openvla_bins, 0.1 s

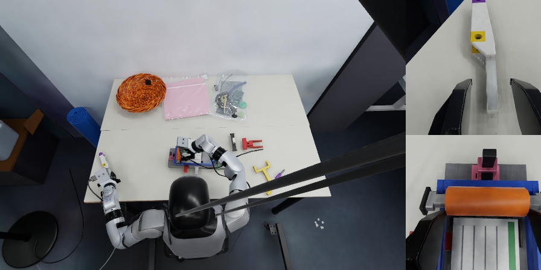R -103 91 1055, -67 37 65, 0 -87 50, 65. L -464 194 1046, -41 -41 82, 88 -43 22, 30. Camera 1046, -2 -49 -87

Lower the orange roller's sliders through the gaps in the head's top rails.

128 129 129 128 128 128 157 128 128 128 128 128 128 97
